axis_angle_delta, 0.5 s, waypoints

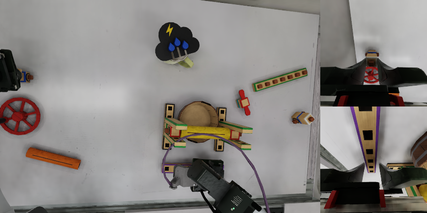R 200 -89 26, -1 -1 -100, 100 -3 -1, 48. L 498 518 79, 49 1 -87, 1 -100 0, 31. Camera 449 208 702, -5 -17 -98, 4 -99 16

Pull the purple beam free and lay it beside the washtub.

right rotation: 0.23 0.01 0.97 0.2
left position: -0.5 0.4 -0.3; rotation: -0.65 0.17 0.74 0.8; gripper: 2.0
